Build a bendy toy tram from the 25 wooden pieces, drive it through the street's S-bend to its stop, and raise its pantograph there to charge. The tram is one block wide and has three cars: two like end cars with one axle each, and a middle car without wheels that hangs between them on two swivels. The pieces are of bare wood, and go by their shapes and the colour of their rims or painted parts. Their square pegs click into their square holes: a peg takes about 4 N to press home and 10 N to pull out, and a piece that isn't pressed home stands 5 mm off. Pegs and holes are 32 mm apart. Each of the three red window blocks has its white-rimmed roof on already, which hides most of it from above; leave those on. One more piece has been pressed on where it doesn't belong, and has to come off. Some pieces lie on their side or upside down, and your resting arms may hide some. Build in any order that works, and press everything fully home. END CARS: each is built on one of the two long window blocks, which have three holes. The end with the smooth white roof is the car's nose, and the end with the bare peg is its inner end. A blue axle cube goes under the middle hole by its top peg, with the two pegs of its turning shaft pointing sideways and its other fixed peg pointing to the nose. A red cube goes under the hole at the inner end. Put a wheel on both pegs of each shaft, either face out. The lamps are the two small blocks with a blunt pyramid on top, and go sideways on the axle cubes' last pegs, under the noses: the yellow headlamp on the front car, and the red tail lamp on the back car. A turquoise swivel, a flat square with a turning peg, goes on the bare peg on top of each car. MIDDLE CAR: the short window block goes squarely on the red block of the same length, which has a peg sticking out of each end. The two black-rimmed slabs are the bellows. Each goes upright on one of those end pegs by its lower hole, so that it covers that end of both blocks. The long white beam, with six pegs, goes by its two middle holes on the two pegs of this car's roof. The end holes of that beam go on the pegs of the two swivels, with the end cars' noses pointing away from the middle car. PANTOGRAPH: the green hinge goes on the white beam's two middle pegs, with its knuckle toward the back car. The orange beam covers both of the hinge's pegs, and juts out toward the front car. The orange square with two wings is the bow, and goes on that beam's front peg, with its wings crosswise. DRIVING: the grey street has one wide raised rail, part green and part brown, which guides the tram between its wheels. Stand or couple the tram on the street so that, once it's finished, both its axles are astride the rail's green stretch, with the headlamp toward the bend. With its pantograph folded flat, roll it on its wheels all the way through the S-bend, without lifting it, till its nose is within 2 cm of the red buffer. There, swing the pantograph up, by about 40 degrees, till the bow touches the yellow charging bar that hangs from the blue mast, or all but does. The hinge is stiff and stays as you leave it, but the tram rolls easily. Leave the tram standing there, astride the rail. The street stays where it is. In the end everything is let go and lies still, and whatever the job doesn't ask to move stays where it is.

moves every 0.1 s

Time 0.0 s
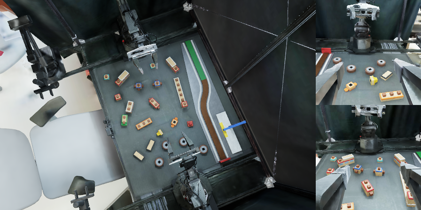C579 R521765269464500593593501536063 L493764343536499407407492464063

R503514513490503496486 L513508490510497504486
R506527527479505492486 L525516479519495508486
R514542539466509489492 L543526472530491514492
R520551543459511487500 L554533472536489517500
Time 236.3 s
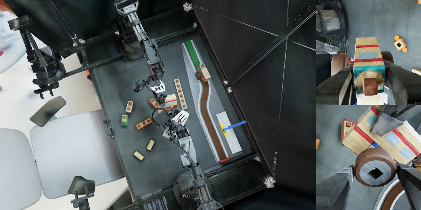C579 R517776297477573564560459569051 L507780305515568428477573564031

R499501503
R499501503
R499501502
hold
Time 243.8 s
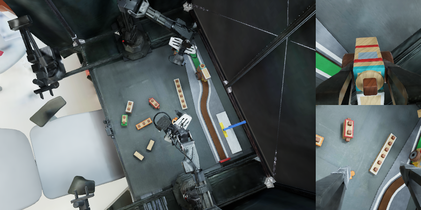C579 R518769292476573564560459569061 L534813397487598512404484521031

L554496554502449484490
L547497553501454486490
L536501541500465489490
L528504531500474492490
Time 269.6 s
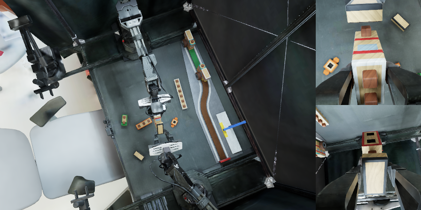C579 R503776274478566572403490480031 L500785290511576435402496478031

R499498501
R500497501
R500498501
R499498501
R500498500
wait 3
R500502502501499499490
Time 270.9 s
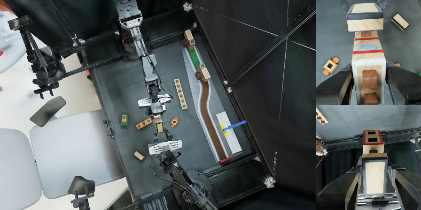C579 R503776276479566572403493478031 L500785290511576436402496479031

R498505504
R498505503
R500505502
R500504502
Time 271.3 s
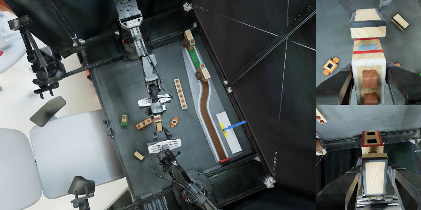C579 R502777277479566572403494477031 L500785290511576436402496479031

R500503501
R500503501
R500503501
R501503500
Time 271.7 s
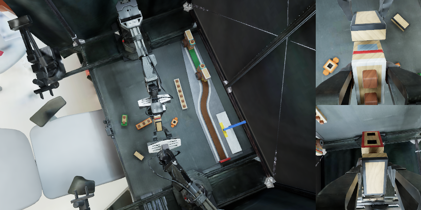C579 R502778278479566572403494477031 L500785290511576436402496479031

R500503500
R500503501
R500503501
R501505501
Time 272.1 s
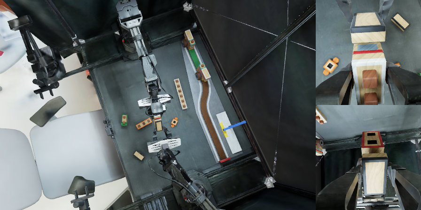C579 R502778278479565573403494477031 L500785290511576436402496479031

R500505502
R500504501
R501504501
R501504500
R501504500
R501505500
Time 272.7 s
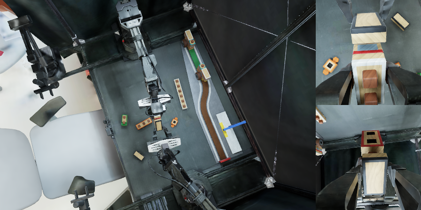C579 R502778278479565573403493477031 L500785290511576436402495479031

R501504500
R501504500
R501504500
R500500500500500500490
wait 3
R502493492
R504484484
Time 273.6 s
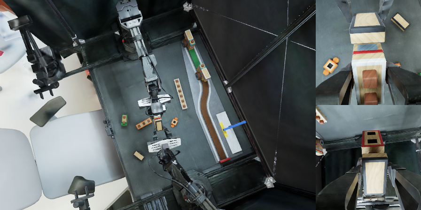C579 R503777278480566573403494479031 L500785290511575435402496478031

R503481481501498500490
R499480483501496500490 L500501502
R497485489501496500490 L500501502
R497489493501497500490 L499501502
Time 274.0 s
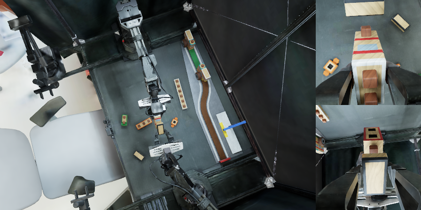C579 R504774273479566572403494477031 L500785290511575435402496478031

R497501501
R497509507500500500490
R498509505
R500507502
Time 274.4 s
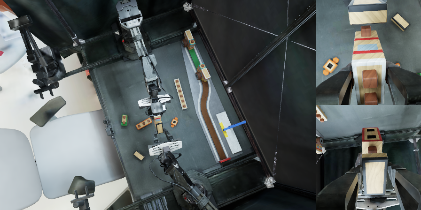C579 R503775275478565572403494476031 L500785290511576436402495479031

R500502499
R500502499
R501501498
R501501498
hold
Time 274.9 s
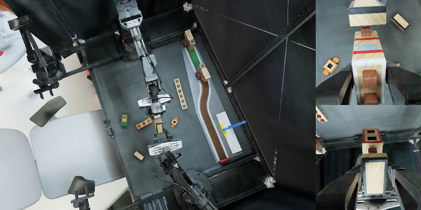C579 R503776275479566572403494476031 L500785290511576436402496479031

hold
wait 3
R499502501
R499504502
R498504503500501500490
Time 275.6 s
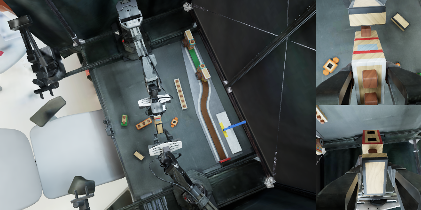C579 R503776275479566572403494477031 L500785290511576436402496479031

R499504504
R498504505
R498504505
R499504505
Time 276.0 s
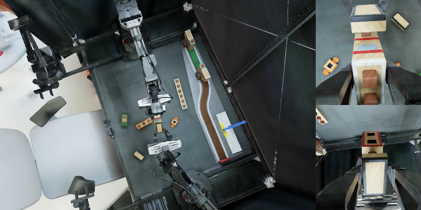C579 R503777276479566572403495477031 L500785290511576436402496479031

R500503504
R500502504
R500502503
R500502503
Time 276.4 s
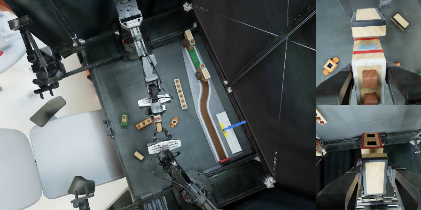C579 R502778277479566572403495477031 L500785290511576436402496479031

R501500503
R500501502
R501501503
R501501503
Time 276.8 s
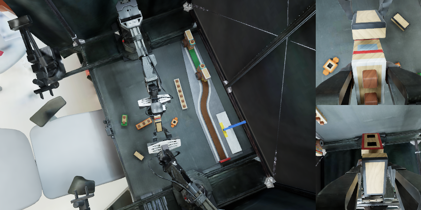C579 R502778277479566572403494477031 L500785290511576436402496479031

R501502503
R499501503
R500502503
R500501503
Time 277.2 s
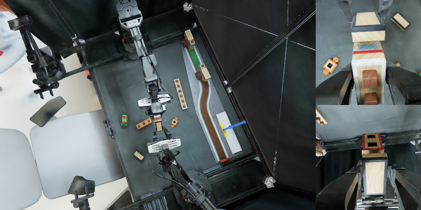C579 R502779278479566572403494477031 L500785290511576436402496479031

R500501502
hold
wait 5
R500502502 L501497498
R499504503 L501494496498500500490
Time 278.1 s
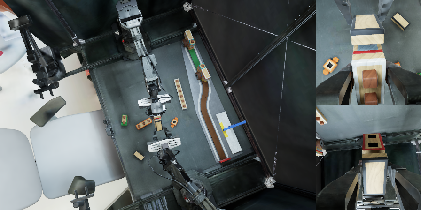C579 R502779279479566572403494477031 L500785290511576436402495479031

R500507505 L501491495496500499490
R501505503 L501492495497500499490
R501505503499501500490 L501490494496500499490
R501505502 L502488494495499499490
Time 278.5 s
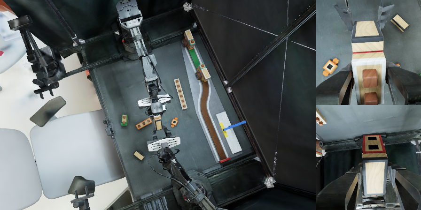C579 R502780279479566573403494477031 L500785290511575435402495479031

R502505502 L502486493494499499490
R502505502 L502486493494499499490
R502505502 L502485493495499499490
R502504503 L502485493495499499490
R502504502 L502488495496500499490
R501503502 L502491496497500499490
R501502502 L502494498498500500490
R500501502 L501496499499500500490
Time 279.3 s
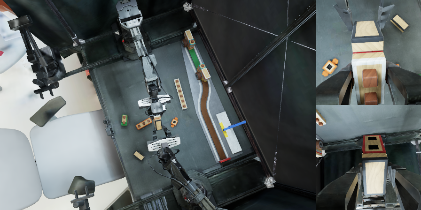C579 R502780279479566572403494477031 L500785290510575435402495479031

R500501501 L500498500500500500490
R499500501500500500490 L500501501502500500490
L500501501
R500497498
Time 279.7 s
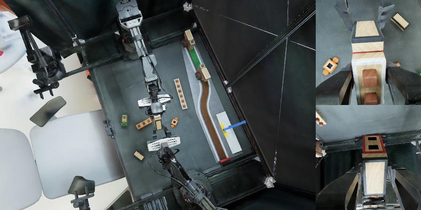C579 R502781280479566572403494477031 L500786290511576436402496479031

R501495495
R501496496
R500497496
R500498497
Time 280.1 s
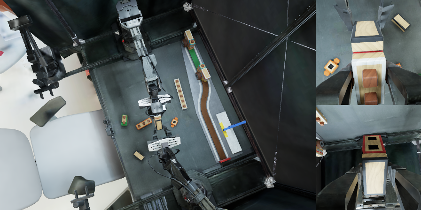C579 R502780279479566573403494478031 L501785290511575435402496479031

R500498497
R499498497
R499498497
R499498497
R499498497
R500498497
R499498497
R499498497500499500517
R499498497500499500517
R499499497500500500514
R499498498
